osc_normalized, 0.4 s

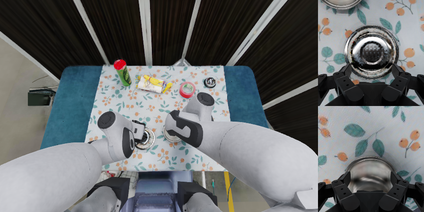R 406 -131 53, -13 15 -98, -78 -63 1, 80. L 334 106 54, -2 -21 -98, -99 12 0, 82. Camera 231 -9 846, 35 1 -94, 6 -100 2

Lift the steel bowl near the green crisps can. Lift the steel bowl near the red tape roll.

[-0.001, -0.003, -0.068, 0.000, 0.000, 0.000, -0.63, 0.000, 0.003, -0.066, 0.000, 0.000, 0.000, -0.62]
